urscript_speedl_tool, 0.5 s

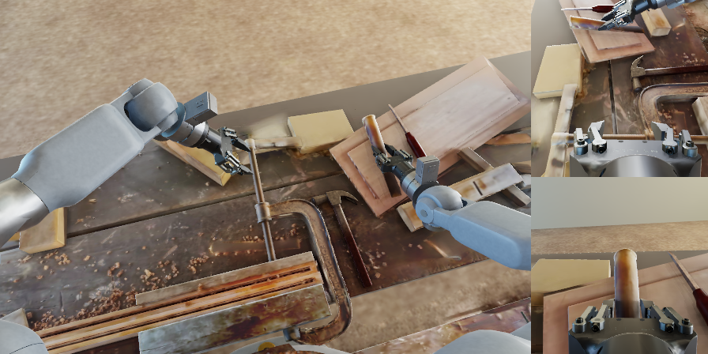R 343 887 575, -22 46 86, 97 3 24, 35. L -40 746 441, 58 81 8, 13 0 -99, 65. Camera 965, 0 88 47, 100 0 0

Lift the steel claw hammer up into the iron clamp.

speedl(in_tool([0.001, 0.001, 0.000, 0.00, 0.01, 0.00]), a=5) # right
rq_move(96) # right
speedl(in_tool([0.000, 0.000, 0.000, 0.00, 0.00, 0.00]), a=5) # left
rq_move(90) # left
